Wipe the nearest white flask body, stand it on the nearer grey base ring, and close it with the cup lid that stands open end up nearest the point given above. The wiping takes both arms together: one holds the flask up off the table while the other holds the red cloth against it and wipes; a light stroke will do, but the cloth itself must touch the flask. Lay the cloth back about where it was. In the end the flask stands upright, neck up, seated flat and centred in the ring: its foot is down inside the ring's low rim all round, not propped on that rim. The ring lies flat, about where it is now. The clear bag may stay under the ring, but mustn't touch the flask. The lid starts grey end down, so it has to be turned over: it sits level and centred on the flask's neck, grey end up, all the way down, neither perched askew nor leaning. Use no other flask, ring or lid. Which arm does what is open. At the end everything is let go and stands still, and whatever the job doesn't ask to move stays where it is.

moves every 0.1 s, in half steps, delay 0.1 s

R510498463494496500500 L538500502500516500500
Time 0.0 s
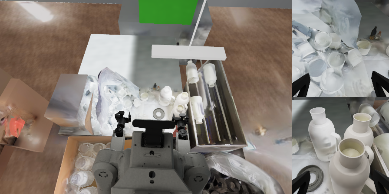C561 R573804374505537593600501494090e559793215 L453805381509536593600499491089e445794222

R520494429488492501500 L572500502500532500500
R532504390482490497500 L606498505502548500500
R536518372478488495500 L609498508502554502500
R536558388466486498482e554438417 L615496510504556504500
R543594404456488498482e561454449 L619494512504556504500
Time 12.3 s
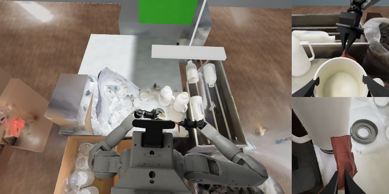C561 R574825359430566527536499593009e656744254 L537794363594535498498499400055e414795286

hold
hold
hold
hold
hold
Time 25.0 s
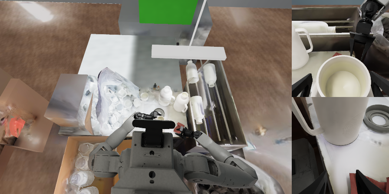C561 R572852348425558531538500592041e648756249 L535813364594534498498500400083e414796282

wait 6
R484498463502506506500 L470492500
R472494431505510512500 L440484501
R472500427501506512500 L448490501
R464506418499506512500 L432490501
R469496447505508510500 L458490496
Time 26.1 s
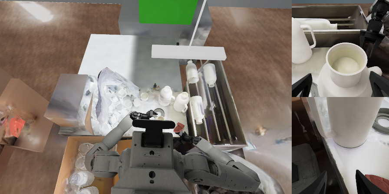C561 R568853337424553537543500590041e649754244 L526811366594535499499500400083e408793281

R459486438507510514500 L441484491
R467488448505508512500 L456490498
R430484454505506512500 L434488499500486500500
R442492471502502506500 L442488499500484500500
R415482474503504510500 L429488486496480500500
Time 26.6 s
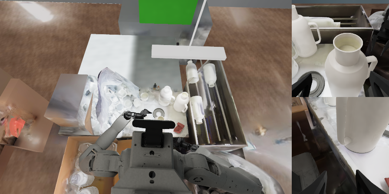C561 R559850327423544546550498586041e648753237 L513807367594534504504501400083e399789276

R439486483502502508500 L439494487496482502500
R414480496502502508500e459544472 L426490494498478500500
R440486503e467536480 L438490493498480500500
R408482503502502508500 L431488489498478500500
R432482503502500506500 L437492489498480500500
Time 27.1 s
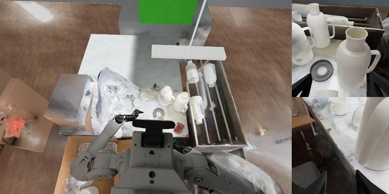C561 R542848324422541548552499586041e640761232 L496803367592534522523501403083e390783262

R415484516502502508500 L429492488496478500500
R441490515 L435492491498480500500
R415482528506502506500 L429490492498478500500e487476435
R439488515 L437492491498480500500e493480440
R423492528502500506500 L431490489498476498500
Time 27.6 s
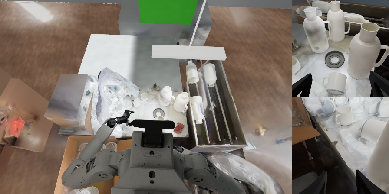C561 R525847325421537548552500585041e631770230 L477799368585534540542502409083e384777249

R441494525 L441492489496480498500
R424494542504502504500 L429490490496476498500
R441498529 L440490493498478500500
R426508540502500504500 L416484494498470498500
R444504535 L449494489496482498500
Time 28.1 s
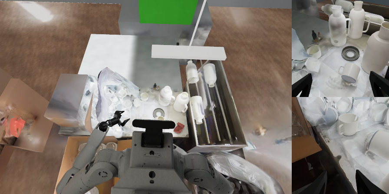C561 R508846332420534549552500585041e619781233 L459795368575534557560502420083e383771235

R432510550502500504500e429550524 L421488492498474498500
R446504537e443538515 L450494495498482498500
R424508550502502506500 L434488497498478500500
R442506539 L472498493498488498500e529510471
R427508552502500504500 L446490495498480498500e542512460
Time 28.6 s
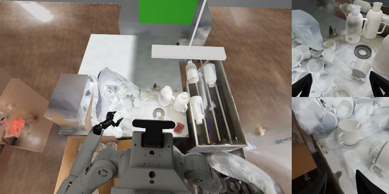C561 R494850341420532550553500585041e605791238 L443792368563534569574501432083e386769224

R446502537 L464494498498486498500
R428512548502500504500 L484496497500494498500
R409514561504500504500 L502502496
R424508550 Le516512497
R426494548504500506500 Le520516497
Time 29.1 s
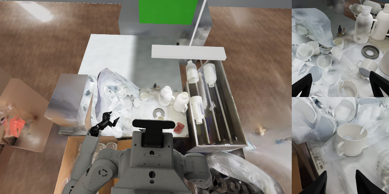C561 R477855351419530550553500585041e590798247 L437791368558534574579500438083e391770220

R426500548504500506500
R456512532
R483502513
R492490504
hold
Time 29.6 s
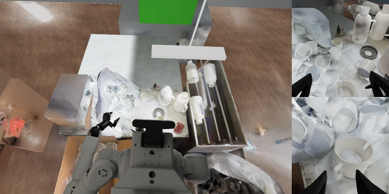C561 R466854359418527551553500585041e578802255 L438791367558534574579499438083e393772219

hold
hold
hold
R490516501
R482532501500498500500
R474552501498496500493
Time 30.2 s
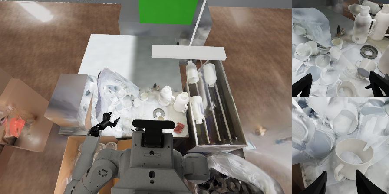C561 R466856359418526551553499585041e578802256 L438791367558534574579500438083e393772219

R464552506500494500493
R467540514500496500492
R473532519
R481530517500500502492
R485532513500500500494
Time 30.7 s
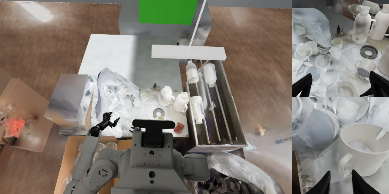C561 R460868360417527549550500586029e570803261 L438791367558534574579500438083e393772219

R503518514500500500489
R519504519500500500492
R529498523
R531498524
R527500521500502500483
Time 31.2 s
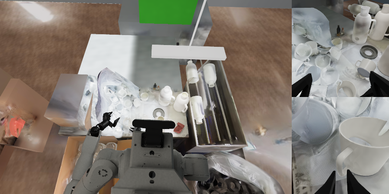C561 R460872362416527547549500587016e568804264 L438791367558534574579500438083e393772219

R513500511500500500483
hold
R502498504
R502498504
hold
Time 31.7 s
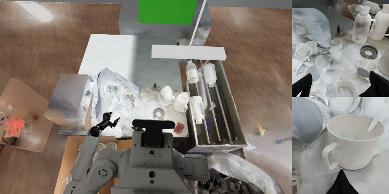C561 R464872364417528548549500587000e569803265 L438791367558534574579500438083e393772219

hold
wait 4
R502496494500500500528
R503494490500500500528
R493492478500500500520
R489494473
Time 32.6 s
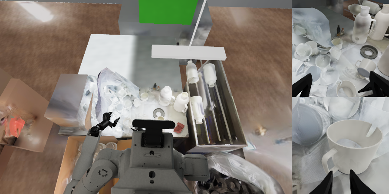C561 R463869365416526548549499587025e570803265 L438791367558534574579500438083e393772219

R489500473
R487504477
R484506495
R478502509
R475502511
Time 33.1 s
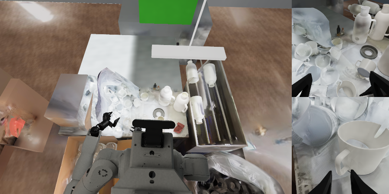C561 R461869361416526547549500587027e569803262 L438791367558534574579500438083e393772219

R469498516
R479496511
R490498505
hold
R500504498
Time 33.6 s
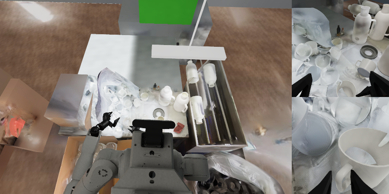C561 R456868363416526548549501587027e565804265 L438791367558534574579500438083e393772219

R500504498
R500504498
hold
hold
hold
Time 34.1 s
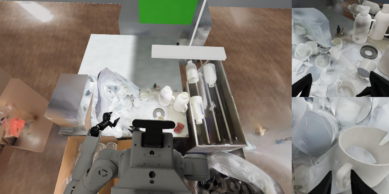C561 R456869363416526548549500587027e565804265 L438791367558534574579500438083e393772219

hold
R500502498500500500487
R500504498500500500487
R508504504500500500492
R516500509
R523498513
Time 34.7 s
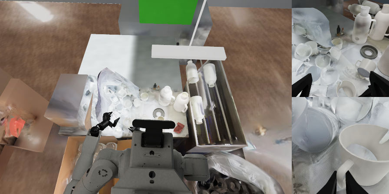C561 R456870363416527548549500587013e566804265 L438791367558534574579500438083e393772219

R523498515
R525500519
R525498523
R517496517502502502487
R508496510502502502487
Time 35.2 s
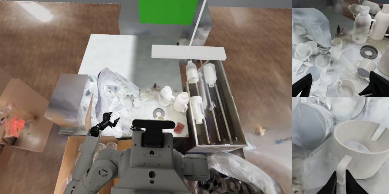C561 R460870365416527547549500587011e567804266 L438791367558534574579500438083e393772219

R502498504500502500491
R502498504500502500491
R502496504500502500491
R502498504
R502500504
R502500504
R502498504
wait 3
R502484500
R502466500
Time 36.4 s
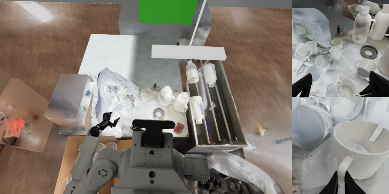C561 R461870365416527547549500587009e568804265 L438791367558534574579500438083e393772219

R506436500
R504414496
R504404494502496504491
R505408488502496504491
R501446486
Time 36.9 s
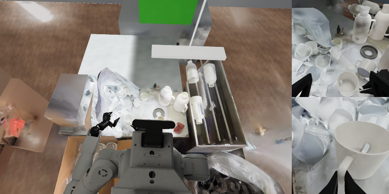C561 R463853366417528549551500586009e575803262 L438791367558534574579500438083e393772219

R497482488
R495504486
R493502488
R492498490
R492498490
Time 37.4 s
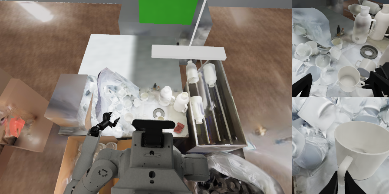C561 R465848367417527549551499586009e578802261 L438791367558534574579500438083e393772219

R494498494
R496498496
R498500496
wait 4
R513476485520496493491
R529452471537492484491
R548434454553488477491
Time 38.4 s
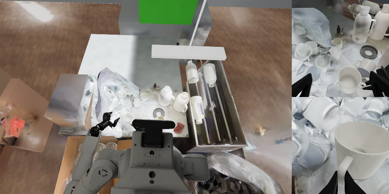C561 R464845364416525549548490587009e581802260 L438791367558534574579500438083e393772219

R560426451561486475491
R566422453565486475491
R568420454565486473491
R572422460565488473491
R576422466565488473491
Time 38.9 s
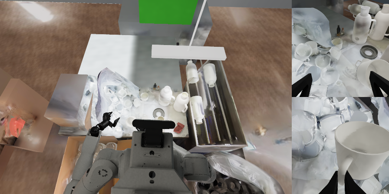C561 R478826353415516550529435570009e604794256 L438791367558534574579500438083e393772219

R581428476565490473491
R583430482567492473491
R587434488567492473491e588436494
R590434489567492473491e584432494
R590438495565494473491
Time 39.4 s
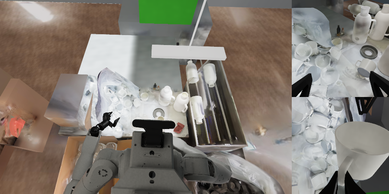C561 R496808347413507549504402521009e627779255 L438791367558534574579500438083e393772219

R590442497565494473491
R589448510567494473491
R587456516567494473491
R581466524567500477491
R578466532569504480491
